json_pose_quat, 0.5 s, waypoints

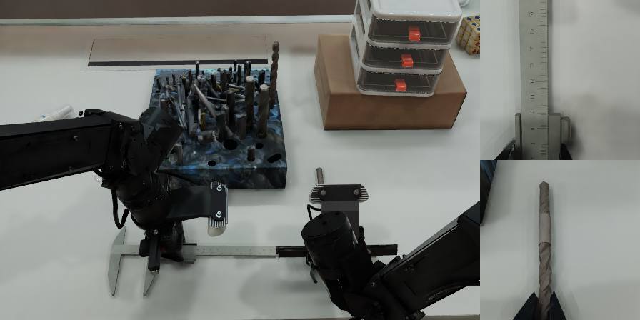R 352 -149 9, 84 -4 -54, -5 -100 -1, 9. L 325 80 14, -3 -30 -95, -100 4 2, 29. Camera -124 13 718, 66 -4 -75, -5 -100 1
{"right": {"position": [0.352, -0.149, 0.009], "rotation": [0.009, 0.876, -0.023, 0.481], "gripper": 0.009}, "left": {"position": [0.325, 0.080, 0.014], "rotation": [0.115, 0.684, -0.714, 0.098], "gripper": 0.029}}

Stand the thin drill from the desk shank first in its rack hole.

{"right": {"position": [0.351, -0.153, 0.027], "rotation": [0.019, 0.878, -0.025, 0.477], "gripper": 0.000}, "left": {"rotation": [0.114, 0.684, -0.714, 0.098], "gripper": 0.018}}
